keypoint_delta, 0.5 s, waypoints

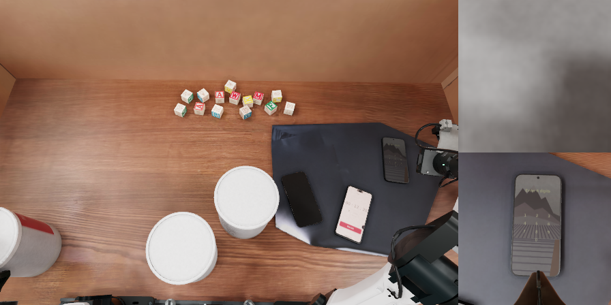R 507 710 298, 6 88 48, 99 1 -13, 0. L -561 707 18, 5 81 59, 99 1 -11, 96. Camera 856, -1 91 41, 100 1 0

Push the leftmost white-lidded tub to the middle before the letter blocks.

R500500500498501501498501501 L516494583534483480553495526
